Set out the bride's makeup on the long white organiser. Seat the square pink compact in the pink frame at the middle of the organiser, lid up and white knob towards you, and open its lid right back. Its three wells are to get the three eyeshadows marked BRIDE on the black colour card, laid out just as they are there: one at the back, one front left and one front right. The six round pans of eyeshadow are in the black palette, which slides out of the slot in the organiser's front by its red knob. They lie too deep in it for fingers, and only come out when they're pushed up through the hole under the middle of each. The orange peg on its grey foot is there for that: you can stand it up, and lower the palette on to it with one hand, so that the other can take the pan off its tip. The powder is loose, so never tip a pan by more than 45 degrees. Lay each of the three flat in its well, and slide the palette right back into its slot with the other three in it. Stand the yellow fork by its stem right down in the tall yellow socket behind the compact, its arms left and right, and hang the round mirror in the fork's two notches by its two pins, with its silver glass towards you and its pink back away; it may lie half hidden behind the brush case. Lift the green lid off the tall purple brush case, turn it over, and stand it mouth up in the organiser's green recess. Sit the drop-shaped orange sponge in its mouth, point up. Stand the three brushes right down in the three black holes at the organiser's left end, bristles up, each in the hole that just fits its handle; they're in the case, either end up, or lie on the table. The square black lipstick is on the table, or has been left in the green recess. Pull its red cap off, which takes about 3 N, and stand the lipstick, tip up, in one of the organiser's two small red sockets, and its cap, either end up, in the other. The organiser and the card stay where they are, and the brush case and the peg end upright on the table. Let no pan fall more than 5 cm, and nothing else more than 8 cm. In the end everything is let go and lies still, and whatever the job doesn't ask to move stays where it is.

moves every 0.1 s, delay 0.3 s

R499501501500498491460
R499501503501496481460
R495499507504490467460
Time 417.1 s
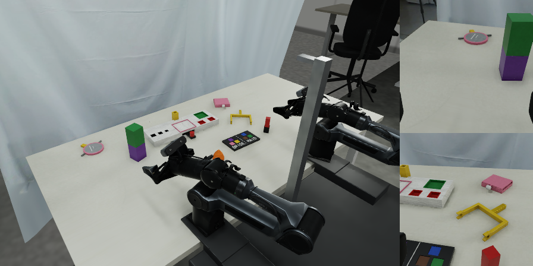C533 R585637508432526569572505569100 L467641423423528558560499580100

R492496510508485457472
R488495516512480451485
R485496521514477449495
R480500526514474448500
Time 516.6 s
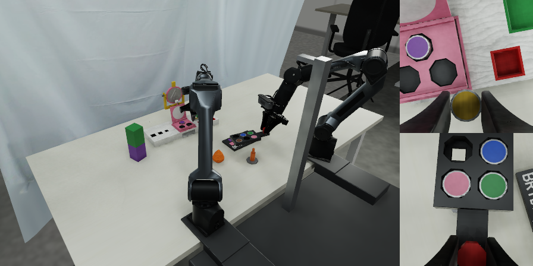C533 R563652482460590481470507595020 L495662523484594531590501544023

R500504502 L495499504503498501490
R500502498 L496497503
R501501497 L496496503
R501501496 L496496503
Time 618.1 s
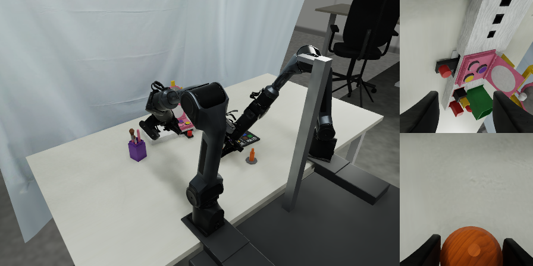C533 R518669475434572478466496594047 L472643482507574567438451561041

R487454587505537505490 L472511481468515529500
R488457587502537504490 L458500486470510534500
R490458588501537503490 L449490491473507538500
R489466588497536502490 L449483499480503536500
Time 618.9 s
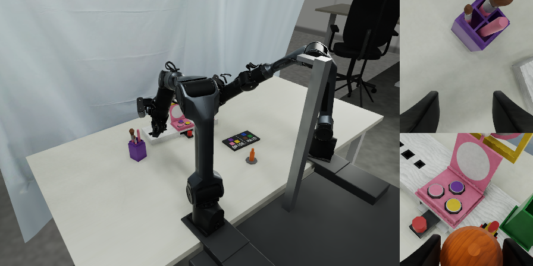C533 R507645527435566538540488591047 L456646473466593511485483598041

R489509544494513503490 L495501505499500504500
R495511524497507502490 L499501505
R499510512499504501490 L500501505
R500503506 L500501504
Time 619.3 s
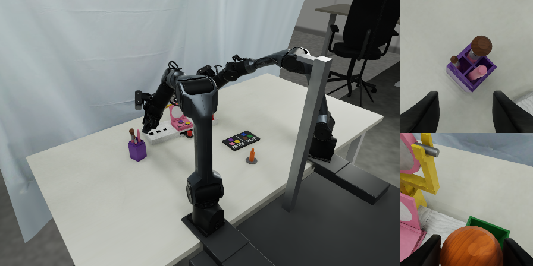C533 R502646550447570547565498576047 L449643475450586506487486598041

R499496505 L500501504
R499493504 L500500504
R499492504 L500500503
R499493504
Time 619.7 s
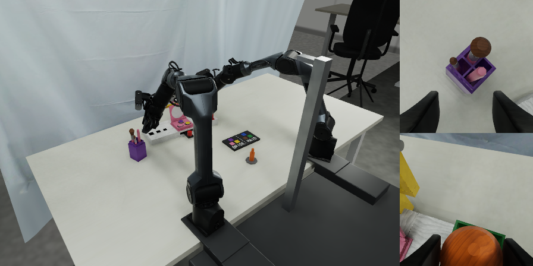C533 R502651553449572548569500573047 L449644475449586505488487598041

R499493503
R500494503
R500495502
R500495502
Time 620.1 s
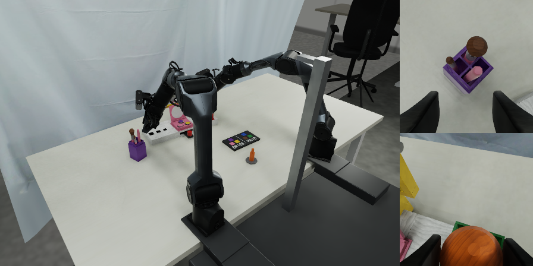C533 R501651554449572548569500573047 L449644476449586505488487598041

R500496501
R499496500
R499496500
R499496500
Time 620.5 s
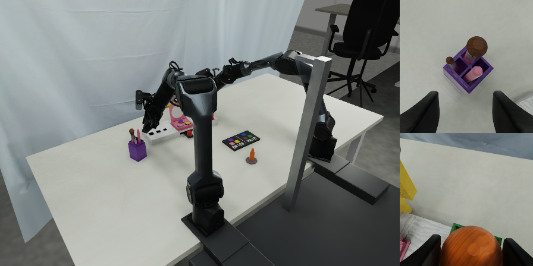C533 R502651554449571549569500573047 L449644476449586505488487598041

R500497500
hold
hold
hold
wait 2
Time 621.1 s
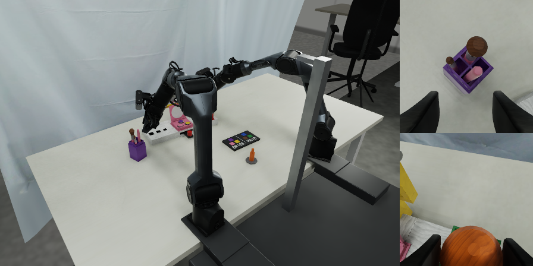C533 R501650554449571549569500572047 L449644476449586505488487598041

R500503500
R500506500
R500508500
R500511500
R502515499
R502518499
R502517499
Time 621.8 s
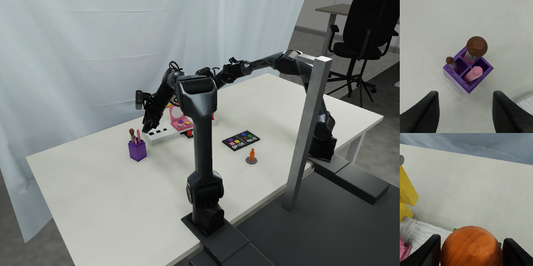C533 R501649555448570549569500573047 L449644476449586505488487598041

R502515499
R503514498
R503514498
R503513498
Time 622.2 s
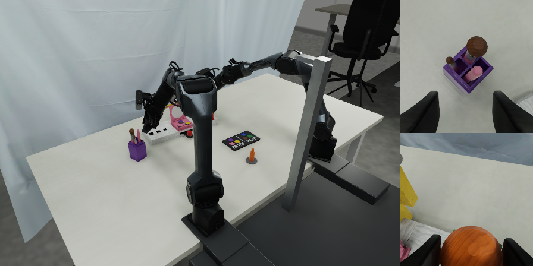C533 R501650555447569550569501572047 L449644476449586505488487598041

R502511499
R501507499
R500503499
hold
